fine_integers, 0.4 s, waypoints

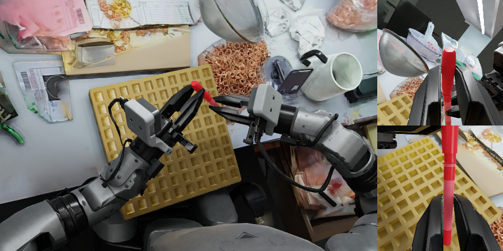R 250 -36 275, 30 80 -53, 94 -35 0, 10. L 263 18 322, 74 -65 18, -61 -52 60, 12. Camera 164 206 856, 8 -31 -95, -4 -95 31
24983,-3568,27544,-19232,-13421,-10763,1011,26282,1769,32164,15513,-563,14459,1242

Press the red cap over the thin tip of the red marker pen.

25081,-3063,28281,-19119,-13292,-10839,0,26091,1236,31346,15676,-681,14336,0
